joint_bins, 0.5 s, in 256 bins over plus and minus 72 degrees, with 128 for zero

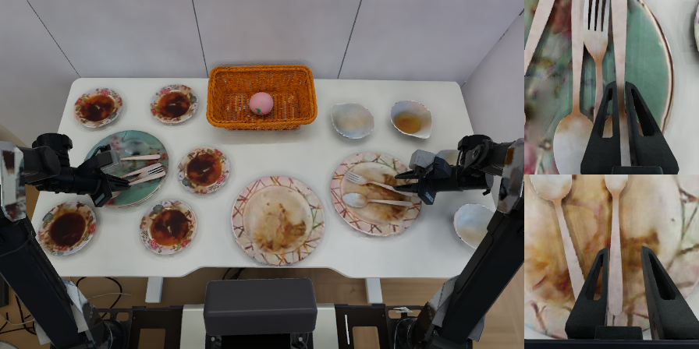R joints -22 133 -69 30 44 -94, 360 -352 48, 25 66 -71, 94 -34 2, 27. L joints 17 128 -62 19 -38 81, 359 339 44, 26 -55 -79, -91 -42 -1, 9. Camera 2 -2 856, 43 -1 -90, -1 -100 0

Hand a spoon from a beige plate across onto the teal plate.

129 132 133 116 128 130 0 128 129 128 127 128 127 64
